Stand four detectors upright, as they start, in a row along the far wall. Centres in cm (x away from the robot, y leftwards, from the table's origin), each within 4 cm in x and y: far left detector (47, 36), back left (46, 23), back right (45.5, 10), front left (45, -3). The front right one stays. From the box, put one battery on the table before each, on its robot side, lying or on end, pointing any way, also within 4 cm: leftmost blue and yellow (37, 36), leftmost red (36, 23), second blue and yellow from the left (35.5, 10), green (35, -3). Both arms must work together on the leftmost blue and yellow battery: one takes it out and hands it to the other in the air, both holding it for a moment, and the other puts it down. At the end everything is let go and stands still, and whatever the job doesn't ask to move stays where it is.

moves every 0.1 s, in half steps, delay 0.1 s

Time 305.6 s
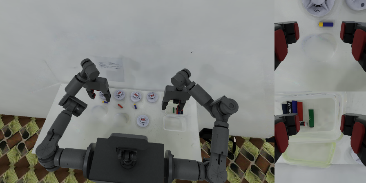C558 R574806403500600500400500508106e612704347 L432795420501600507597501477106e395728375

R498470500
R496470500
R498480500
R504492500500504500500
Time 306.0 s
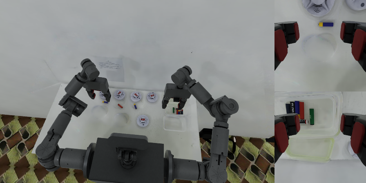C558 R573800403499600500400499508106e610701347 L432795420501600507597501477106e395728375

R508498501
R510498501500506500500
R510498501500506500500
R508498501
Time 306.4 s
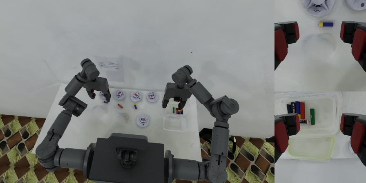C558 R574799403499600500401499510106e610700347 L432795420501600507597501477106e395728375

R506500501500504500500
R506500501
R506500501500504500500
R506500501
